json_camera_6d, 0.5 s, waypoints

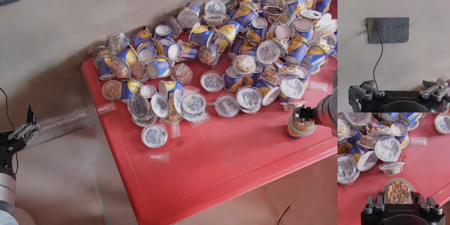R 371 21 901, 7 12 99, 98 16 -9, 53. L -361 -8 732, -21 -73 65, 98 -18 12, 104. Camera 887, 0 -46 -89
{"right": {"position": [0.371, 0.021, 0.901], "rotation": [0.168, -0.979, 0.112, 0.984, 0.159, -0.085], "gripper": 0.053}, "left": {"position": [-0.361, -0.008, 0.732], "rotation": [-0.025, -0.659, -0.752, 0.976, -0.177, 0.123], "gripper": 0.104}}

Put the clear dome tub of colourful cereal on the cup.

{"right": {"position": [0.372, 0.024, 0.901], "rotation": [0.167, -0.979, 0.119, 0.984, 0.157, -0.086], "gripper": 0.074}, "left": {"position": [-0.361, -0.008, 0.732], "rotation": [-0.025, -0.659, -0.752, 0.976, -0.177, 0.123], "gripper": 0.104}}
